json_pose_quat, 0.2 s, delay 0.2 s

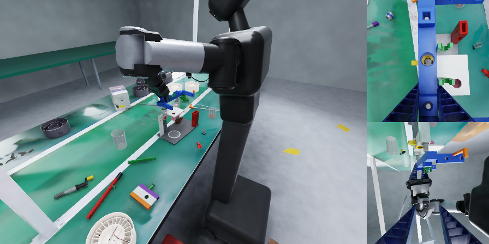R 360 -143 323, -19 93 -30, -98 -18 7, 41. L 345 87 220, -7 -49 -87, -99 13 0, 28. Camera -163 769 644, 41 -72 -56, -87 -50 0
{"right": {"position": [0.360, -0.143, 0.323], "rotation": [0.357, -0.607, 0.532, 0.470], "gripper": 0.041}, "left": {"position": [0.345, 0.087, 0.220], "rotation": [0.193, 0.636, -0.728, 0.170], "gripper": 0.028}}

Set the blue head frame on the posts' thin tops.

{"right": {"gripper": 0.042}, "left": {"position": [0.345, 0.088, 0.210], "rotation": [0.193, 0.636, -0.728, 0.169], "gripper": 0.000}}
